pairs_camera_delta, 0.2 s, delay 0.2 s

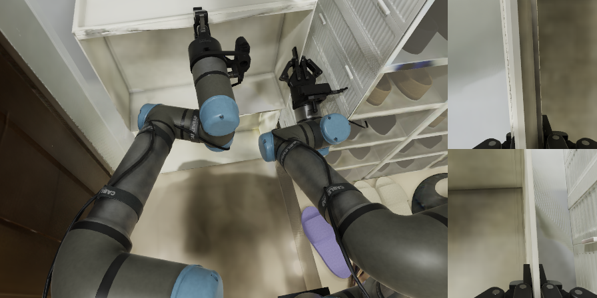R 220 -295 878, -14 -99 10, 99 -13 9, 7. L -62 -325 703, -17 -87 46, -3 47 88, 13. Camera 1262, 0 -48 -88

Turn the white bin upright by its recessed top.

R: position x=-3 y=-9 z=+28 rotation rx=-0.3 ry=+0.1 rz=+0.0 grip=-7 | L: position x=-4 y=-10 z=+22 rotation rx=+0.5 ry=+0.1 rz=-0.1 grip=-13
